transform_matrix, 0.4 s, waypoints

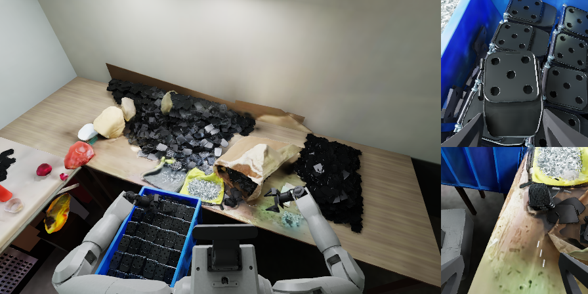R 536 -298 174, 2 81 -59, 100 -6 -4, 89. L 542 355 117, 6 -72 -70, -100 -4 -5, 55. Camera -64 31 1389, 65 -4 -76, -2 -100 3
right matrix: 0.062 0.998 0.024 0.536 0.587 -0.056 0.808 -0.298 0.808 -0.036 -0.589 0.174; gripper: 0.089
left matrix: -0.006 -0.998 0.062 0.542 -0.698 -0.040 -0.715 0.355 0.716 -0.048 -0.696 0.117; gripper: 0.055

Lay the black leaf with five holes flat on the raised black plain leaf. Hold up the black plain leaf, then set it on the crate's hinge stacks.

right matrix: 0.061 0.998 0.025 0.536 0.586 -0.056 0.808 -0.298 0.808 -0.035 -0.588 0.174; gripper: 0.090
left matrix: -0.003 -0.999 0.047 0.539 -0.702 -0.032 -0.712 0.363 0.712 -0.035 -0.701 0.103; gripper: 0.036
